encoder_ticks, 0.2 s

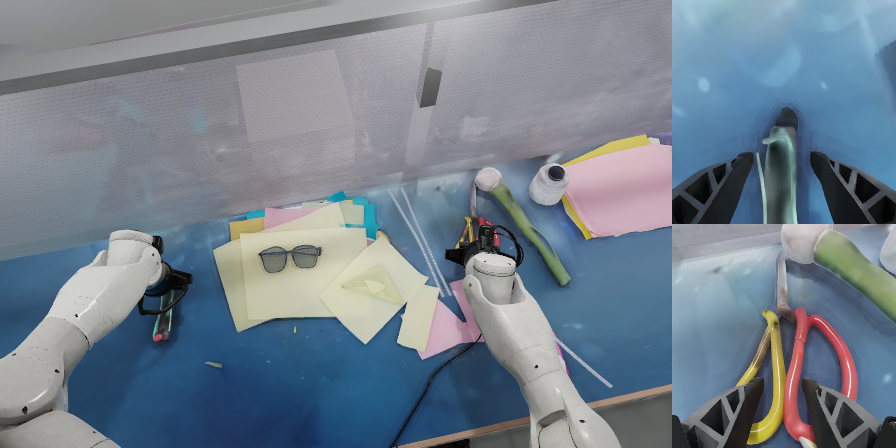R joints -58 -52 51 -77 70 37 -33, 590 -292 17, 67 -7 -74, -10 -99 0, 33. L joints 1 -31 27 -73 -117 50 18, 476 400 31, 18 0 -98, 1 -100 0, 46. Camera 39 -9 1200, 46 3 -89, 2 -100 -2
1387,1453,2633,1177,2844,2471,1674,33,2054,1695,2361,1218,713,2619,2256,46

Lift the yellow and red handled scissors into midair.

1391,1449,2629,1187,2842,2469,1678,32,2002,1734,2358,1162,683,2658,2306,47
